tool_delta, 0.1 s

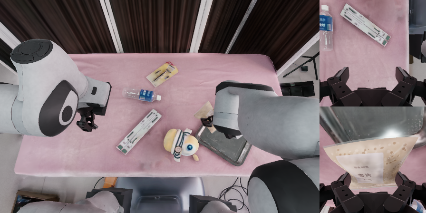R 237 802 305, -29 87 41, -82 0 -58, 80. L -226 559 217, 1 100 2, -10 2 -99, 85. Camera 873, -1 92 40, 100 1 0

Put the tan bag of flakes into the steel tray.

R532506462497495494461
